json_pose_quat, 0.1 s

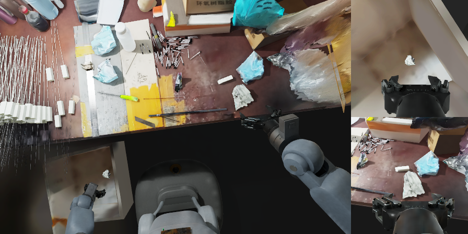R 404 -343 828, 57 7 -82, 13 -99 0, 103. L 94 481 281, 8 8 -99, -52 -85 -11, 82. Camera 334 -26 1646, 9 -2 -100, -13 -99 1
{"right": {"position": [0.404, -0.343, 0.828], "rotation": [0.018, -0.951, -0.060, -0.302], "gripper": 0.103}, "left": {"position": [0.094, 0.481, 0.281], "rotation": [0.051, -0.961, 0.270, -0.030], "gripper": 0.082}}

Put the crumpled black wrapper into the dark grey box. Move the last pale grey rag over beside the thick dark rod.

{"right": {"rotation": [0.017, -0.951, -0.060, -0.302]}, "left": {"position": [0.094, 0.476, 0.291], "rotation": [0.046, -0.962, 0.266, -0.035]}}
